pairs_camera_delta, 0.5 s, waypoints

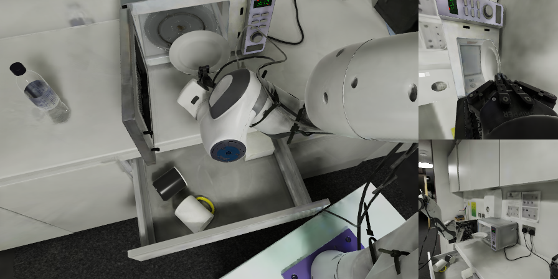R -20 -185 772, -16 -62 77, 8 76 64, 6. Camera 1118, -1 -46 -89

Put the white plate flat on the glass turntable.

position x=-32 y=-63 z=+45 rotation rx=-1.3 ry=-0.1 rz=-0.3 grip=-6
